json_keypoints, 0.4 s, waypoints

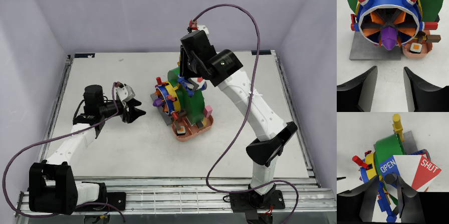R 387 -38 333, 76 19 -63, 12 -98 -15, 29. L 320 140 189, 42 -87 -27, -90 -44 0, 43. Camera -165 18 971, 51 2 -86, -1 -100 -2
{"right": {"points": [295.9, -61.1, 407.9, 383.5, -13.6, 336.7, 389.7, -62.1, 329.1]}, "left": {"points": [269.0, 244.1, 220.6, 291.5, 126.4, 188.7, 347.7, 153.8, 188.8]}}

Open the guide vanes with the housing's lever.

{"right": {"points": [297.0, -63.7, 394.6, 385.6, -15.9, 324.8, 391.7, -63.5, 317.0]}, "left": {"points": [269.0, 244.2, 220.7, 291.1, 126.4, 188.7, 347.8, 153.9, 188.7]}}
